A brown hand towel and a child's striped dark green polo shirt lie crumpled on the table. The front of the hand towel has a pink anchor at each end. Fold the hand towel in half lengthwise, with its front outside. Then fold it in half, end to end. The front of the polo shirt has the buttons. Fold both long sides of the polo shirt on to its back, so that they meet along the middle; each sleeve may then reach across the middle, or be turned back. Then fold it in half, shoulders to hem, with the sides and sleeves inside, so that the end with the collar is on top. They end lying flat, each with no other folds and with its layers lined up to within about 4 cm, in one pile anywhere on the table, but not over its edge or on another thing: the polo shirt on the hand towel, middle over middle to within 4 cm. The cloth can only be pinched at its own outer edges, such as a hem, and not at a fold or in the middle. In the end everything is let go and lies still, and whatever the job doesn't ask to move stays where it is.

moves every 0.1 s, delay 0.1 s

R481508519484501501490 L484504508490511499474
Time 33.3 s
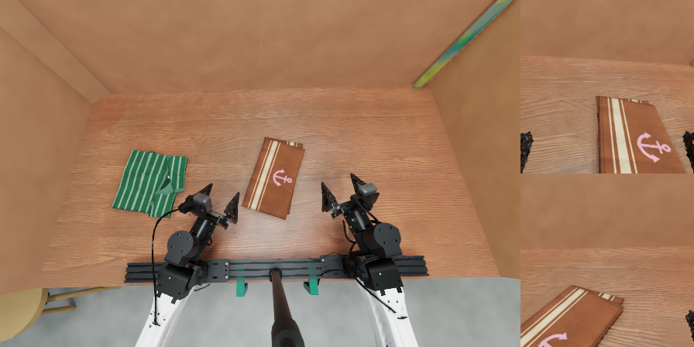C570 R557645301469506595595514530093 L474648293540510591590475463094

R481508519484501501490 L482504508489512498474
R472510533473504501495 L479502509482527496487
R470498544471510503490 L488487508485545490474
R456494558464511504490 L476482515486552487474
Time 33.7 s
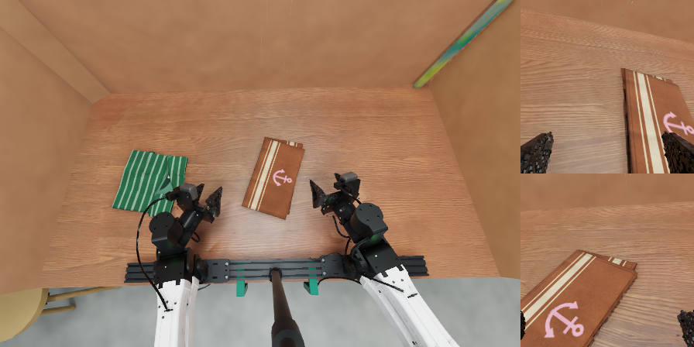C570 R548654307466535587594519529081 L460657298541535584588461473062

R453498561462515504485 L491472510505545489487
R451499561463517504489 L496462512525531497500
R446495564465519504485 L493464516531518504500
R444497565466519503490 L496473511525509505500
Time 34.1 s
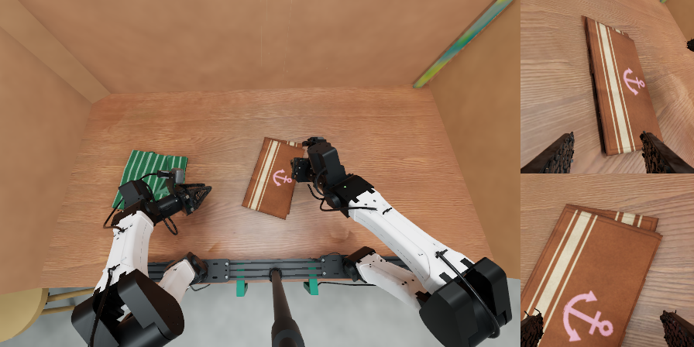C570 R533661323479579558597521506061 L458657298573540556566439456043

R442505564469519503487 L497481508516505502500
R440514561472518503491 L496485507511503501500
R443530554479515503493 L495486507509501500500
R447543549485512503500 L495486508508501500500
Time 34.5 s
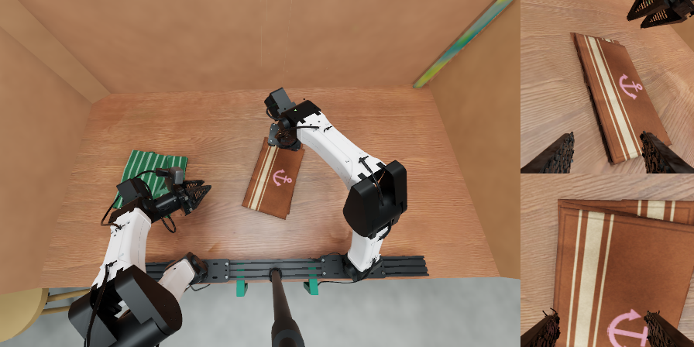C570 R517667342493597522597512481045 L458655299575535556565447446043

R465531531493508503500 L497489506505500499500
R479514517499505504500 L498493504503500499500
R490494507502503504500 L499497502
R491486507504502504500 L499499502
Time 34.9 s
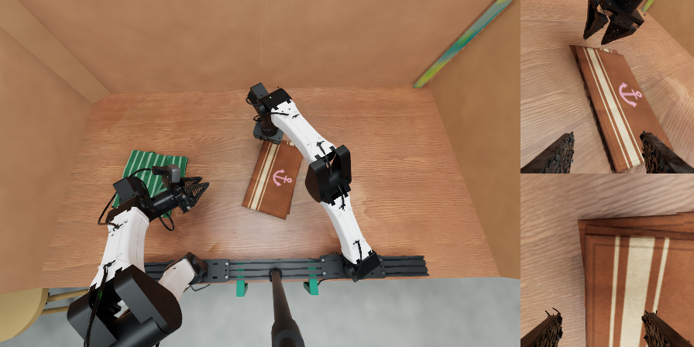C570 R508680350494599510596508473043 L457652300576532557565450442043

R493491505503502503500
R494492504503502502500
R495493503
R496495502
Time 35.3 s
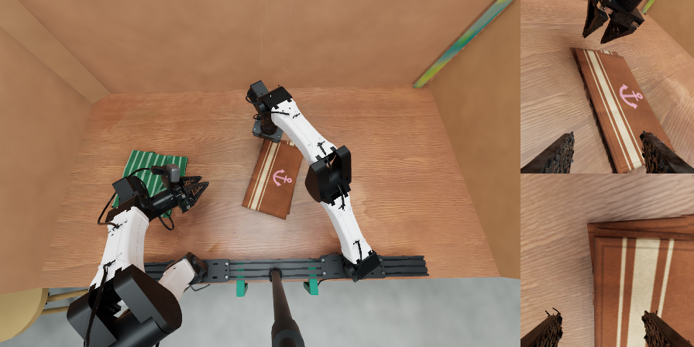C570 R507678351493599512595510471043 L457652301575531558565451442043

R498496501
hold
hold
hold
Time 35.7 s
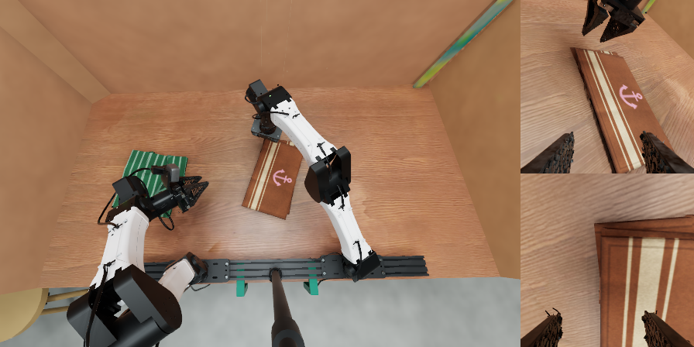C570 R506677351492599513595511471043 L457652301575531558565450442043

R498513500499500499500
R496527499498501499500
R496537499497501498500
R499547494494501496500
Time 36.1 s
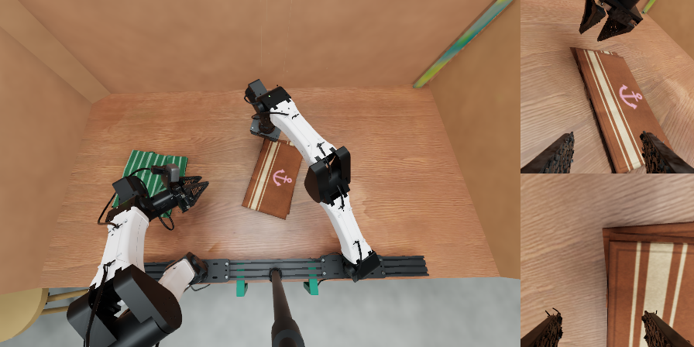C570 R504678353491598515595514471043 L457652301575531558565450443043

R502546493494501496500
R504543493495501496500
R506532493495501497478
R506524494496500497478
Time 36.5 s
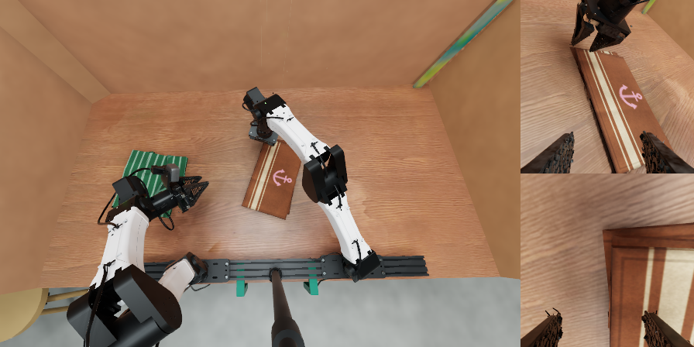C570 R503686352491599513595512470037 L457652301575531558565450443043

R505520495496500497490
R505519495496500497500
R505519495497500497500
R505519496497500497500
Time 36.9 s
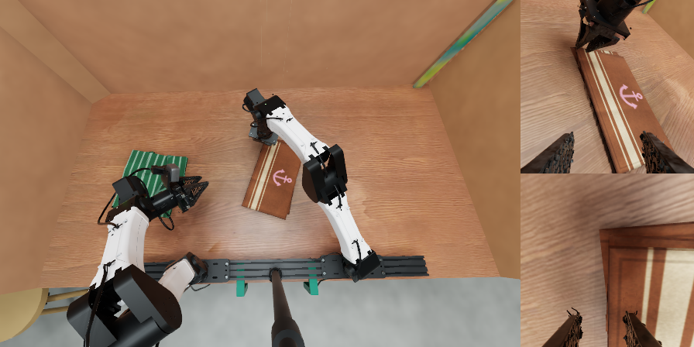C570 R503687352492599513595512470021 L457652301575531558565450443043

R505518496497500498479
R504513497498500498479
R502507499499500499495
R501503501
